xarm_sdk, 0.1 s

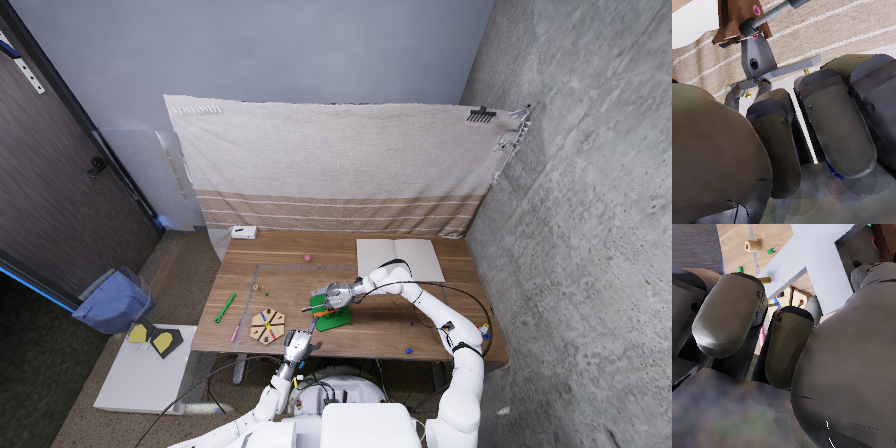R 525 65 204, 47 23 -85, 27 -96 -11, 27, tips -13 -150 234, -11 -183 235, 4 -138 136, 28 -137 128, 36 -151 114. L 384 133 179, 63 -36 -69, 76 12 63, 92, tips -67 119 222, -69 224 220, -24 140 124, -1 144 121, 16 150 113. Camera -42 73 1317, 67 -2 -74, -2 -100 1
right.set_servo_cartesian([525.2, 65.2, 203.6, -172.7, -31.0, 12.1])
right.set_gripper_position(245)
right.move_thumb(-13.3, -149.6, 234.5)
right.move_index(-11.3, -182.6, 235.3)
right.move_middle(3.7, -138.3, 136.0)
right.move_ring(28.3, -136.8, 127.8)
right.move_little(36.3, -150.8, 114.0)
left.set_servo_cartesian([383.7, 132.6, 179.3, 137.4, 20.6, 81.1])
left.set_gripper_position(823)
left.move_thumb(-67.5, 118.6, 221.8)
left.move_index(-68.8, 224.1, 220.2)
left.move_middle(-24.2, 140.1, 124.4)
left.move_ring(-0.8, 144.2, 121.4)
left.move_little(16.0, 150.4, 113.2)

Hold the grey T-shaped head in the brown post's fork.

right.set_servo_cartesian([524.2, 65.5, 197.9, -172.5, -30.5, 12.3])
right.set_gripper_position(1)
right.move_index(-11.2, -182.5, 235.2)
right.move_middle(3.6, -138.3, 135.9)
right.move_ring(28.3, -136.8, 127.9)
left.set_servo_cartesian([383.6, 132.5, 179.2, 137.4, 20.5, 81.1])
left.set_gripper_position(838)
left.move_thumb(-67.3, 119.2, 222.0)
